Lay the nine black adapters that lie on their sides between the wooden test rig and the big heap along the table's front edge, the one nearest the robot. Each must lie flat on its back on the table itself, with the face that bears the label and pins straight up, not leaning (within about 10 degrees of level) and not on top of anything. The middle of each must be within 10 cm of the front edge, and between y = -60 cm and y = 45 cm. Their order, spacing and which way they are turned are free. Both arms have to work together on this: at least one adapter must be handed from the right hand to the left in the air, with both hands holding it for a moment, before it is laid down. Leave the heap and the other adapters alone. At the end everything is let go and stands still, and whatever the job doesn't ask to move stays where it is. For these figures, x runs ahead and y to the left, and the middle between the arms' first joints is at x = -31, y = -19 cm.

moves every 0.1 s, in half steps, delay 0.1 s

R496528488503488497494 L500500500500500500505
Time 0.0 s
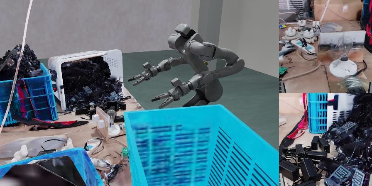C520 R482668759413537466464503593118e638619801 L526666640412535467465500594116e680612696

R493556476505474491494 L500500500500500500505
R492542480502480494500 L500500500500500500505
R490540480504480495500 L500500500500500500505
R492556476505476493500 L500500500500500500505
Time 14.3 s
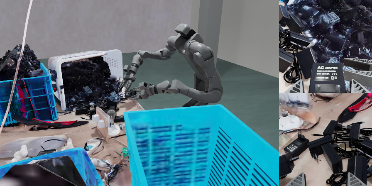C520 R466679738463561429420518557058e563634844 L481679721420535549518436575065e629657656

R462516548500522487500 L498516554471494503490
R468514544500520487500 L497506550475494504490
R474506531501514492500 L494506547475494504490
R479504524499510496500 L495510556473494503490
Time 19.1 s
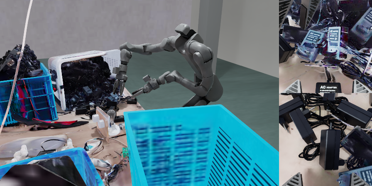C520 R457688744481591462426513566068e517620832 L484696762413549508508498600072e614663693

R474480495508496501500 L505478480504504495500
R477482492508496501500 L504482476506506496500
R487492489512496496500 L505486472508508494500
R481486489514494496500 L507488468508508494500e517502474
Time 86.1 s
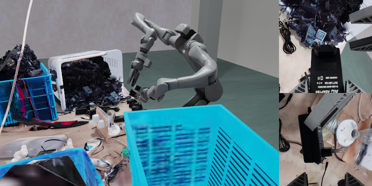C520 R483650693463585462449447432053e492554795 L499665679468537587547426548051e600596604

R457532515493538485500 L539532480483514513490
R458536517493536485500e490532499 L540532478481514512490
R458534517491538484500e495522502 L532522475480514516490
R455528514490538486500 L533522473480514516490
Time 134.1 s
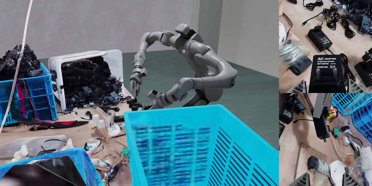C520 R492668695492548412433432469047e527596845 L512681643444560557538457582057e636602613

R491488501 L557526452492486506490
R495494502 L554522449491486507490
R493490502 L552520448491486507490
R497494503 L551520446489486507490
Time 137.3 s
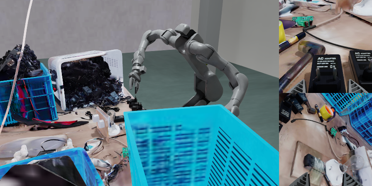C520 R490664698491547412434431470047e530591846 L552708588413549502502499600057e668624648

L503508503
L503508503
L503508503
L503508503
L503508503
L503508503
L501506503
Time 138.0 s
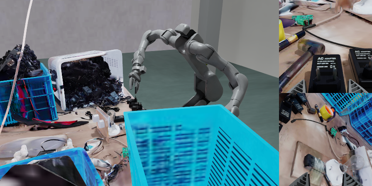C520 R490664698491547412434431470047e530591846 L553709588413549502502499600057e668624648

hold
hold
hold
R500500500 L500508500
L500512500
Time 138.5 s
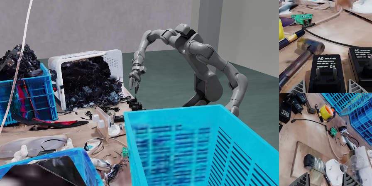C520 R490664698491547412434431470047e530591846 L553710588413549503502499600057e667624648

L500508500499500502514
L500502500499500502511
L500502500500500500510
L500502500500500500506
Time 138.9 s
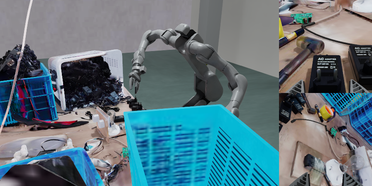C520 R490664698491547412434431470047e530591846 L553711588413549502502499600062e667625648

L502502501500500500505
L502500501500500500505
L509468499
L515436499
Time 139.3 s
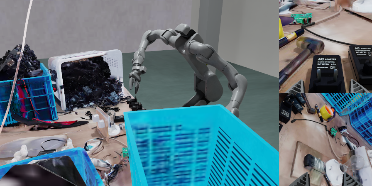C520 R490664698491547412434431470047e530591846 L553710588413549502503500600063e667624649

L516410503
L516404508
L520402509
L524406510
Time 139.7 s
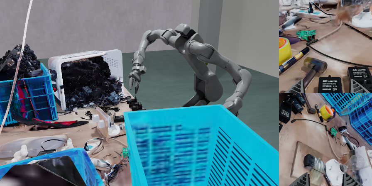C520 R490664698491547412434431470047e530591846 L555691586412548502502501600063e674615651

L522432510
L518456510
L508478507
L502494505
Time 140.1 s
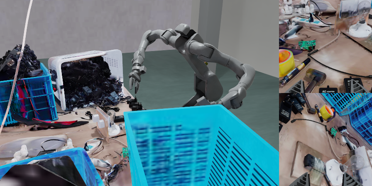C520 R490664698491547412434431470047e530591846 L559678587413549502503500600063e678607654

L501498504
L499498504
L499498504
L499498504
L499498504
L499498504
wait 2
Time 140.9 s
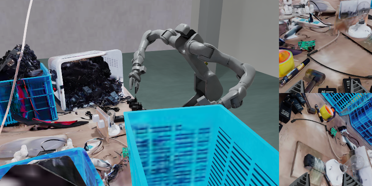C520 R490664698491547412434431470047e530591846 L559678588413549502503500600063e678607654

hold
hold
hold
hold
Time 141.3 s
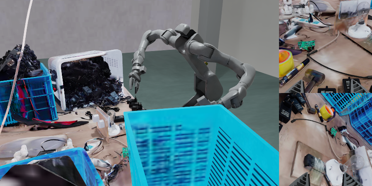C520 R490664698491547412434431470047e530591846 L559678588413549502502499600063e678607654

hold
hold
hold
hold
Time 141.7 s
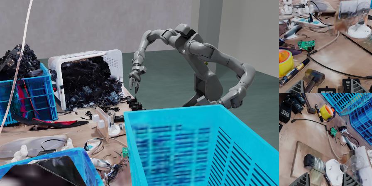C520 R490664698491547412434431470047e530591846 L559678588413549502502499600063e678607654

hold
hold
hold
hold
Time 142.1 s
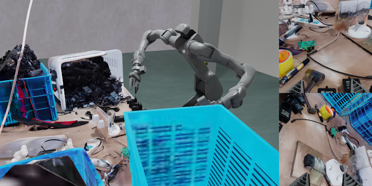C520 R490664698491547412434431470047e530591846 L559678588413549502502499600063e678607654

done
